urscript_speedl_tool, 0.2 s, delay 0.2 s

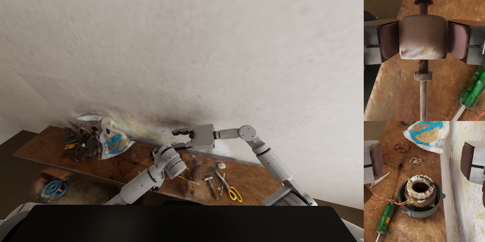R -67 664 454, -90 41 18, 19 1 98, 101. L -196 906 264, -27 96 -3, -13 -1 99, 43. Base. Camera 960, 0 73 69, 100 0 0

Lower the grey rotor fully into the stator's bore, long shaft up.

speedl(in_tool([-0.031, 0.006, 0.013, 0.00, -0.23, 0.02]), a=5) # right
rq_move(40) # right
speedl(in_tool([0.014, 0.155, -0.072, 0.00, -0.76, -0.01]), a=5) # left
rq_move(150) # left
set_base([0.000, 0.000, 0.00])
